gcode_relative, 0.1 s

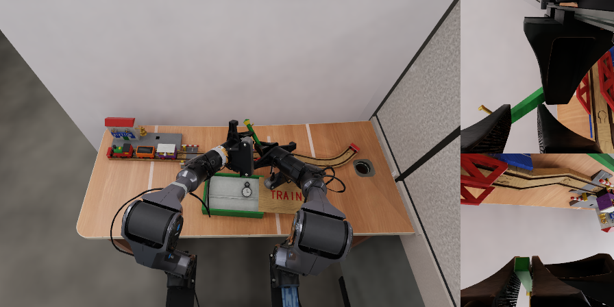R 340 -91 157, 71 55 -44, -53 83 18, 10. L 357 -59 182, 67 -66 -34, -50 -7 -86, 24. Camera -130 13 921, 50 -1 -86, -2 -100 0

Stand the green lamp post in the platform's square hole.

T1 G91 G1 X-0.1 Y0.5 Z-0.2 A-0.1 B-0.1 C0.2 S0.0
T2 G91 G1 X-0.3 Y1.2 Z1.1 A-4.1 B4.7 C4.0 S24.3
